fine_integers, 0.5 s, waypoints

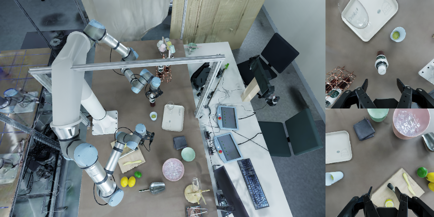R 415 -304 208, 0 0 -100, -36 -93 0, 71. L 519 172 250, -17 25 -95, -82 -57 -1, 88. Camera 528 -792 1770, 5 45 -89, 99 -10 0
41472,-30426,20819,30851,-5796,8,7147,51924,17247,25029,-26270,13730,4011,8760

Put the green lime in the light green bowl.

41369,-30936,20379,30848,-5789,13,7189,52061,17111,25429,-26291,13750,3941,8760
